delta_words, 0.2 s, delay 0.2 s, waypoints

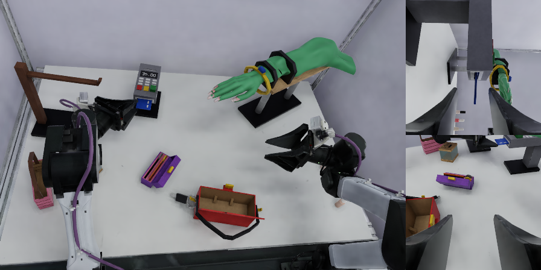R 318 654 456, -98 -3 20, 20 1 98, 50. L -91 741 625, 41 3 91, -1 -100 3, 39. Camera 859, 15 80 58, 98 -18 0

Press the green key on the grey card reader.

R left 1 up 1 near 1 tipaway 0 close 1 L right 25 up 6 away 21 tipaway 1 ccw 9 open 20
